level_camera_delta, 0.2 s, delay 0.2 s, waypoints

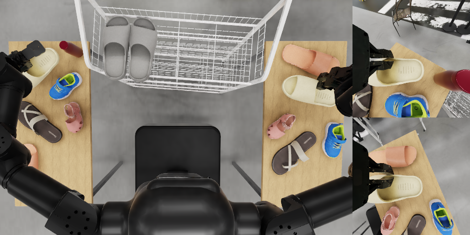R 610 1093 87, 0 100 0, -38 0 -92, 6. L -660 1089 181, -29 93 22, 50 34 -79, 7. Camera 1109, -1 100 -6, 100 1 0

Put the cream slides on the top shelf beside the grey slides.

R500500500500501500494 L507478492500500499493
